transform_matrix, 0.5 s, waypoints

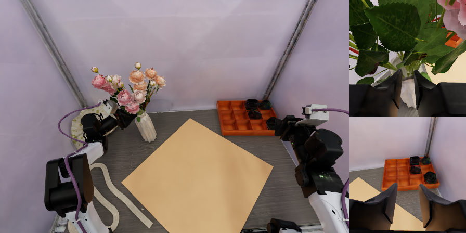R 321 -370 349, 98 -19 1, -19 -98 0, 40. L 505 228 257, 63 -77 10, -76 -64 -8, 21. Camera -73 48 831, 69 -2 -73, -6 -100 -3
right matrix: -0.005 -0.190 0.982 0.321 0.001 -0.982 -0.190 -0.370 1.000 0.000 0.005 0.349; gripper: 0.040
left matrix: -0.123 -0.764 0.633 0.505 0.024 -0.640 -0.768 0.228 0.992 -0.080 0.097 0.257; gripper: 0.021

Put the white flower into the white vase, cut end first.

right gripper: 0.041
left matrix: -0.135 -0.766 0.629 0.475 0.033 -0.638 -0.769 0.261 0.990 -0.083 0.111 0.268; gripper: 0.033
